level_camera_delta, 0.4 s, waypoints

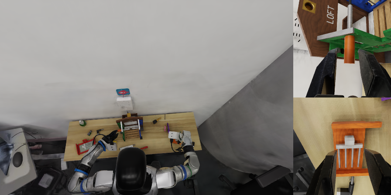R 251 1147 211, -8 100 5, 18 -3 98, 32. L -175 1012 223, 58 38 72, 7 86 -50, 24. Camera 1205, 2 90 43, 100 -2 0

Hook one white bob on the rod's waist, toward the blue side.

R497529501499498503499 L500500500500500500501
